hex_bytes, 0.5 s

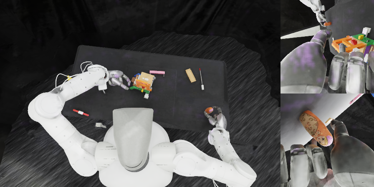R 486 1233 249, -38 64 67, -88 -3 -48, 60, tips -53 -62 201, -51 -134 202, -24 -78 98, -3 -82 92, 18 -87 80. L -87 1020 362, 62 56 -55, 11 64 76, 36, tips -47 71 198, -46 115 198, -25 75 101, -5 78 96, 15 80 86. Camera 1288, -1 96 30, 100 1 0

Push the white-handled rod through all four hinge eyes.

6C37C57B37FA7CD7D8555800800800800800800800800800800800800800800800800800800800800800984800800800800800800800800800800800800800800800
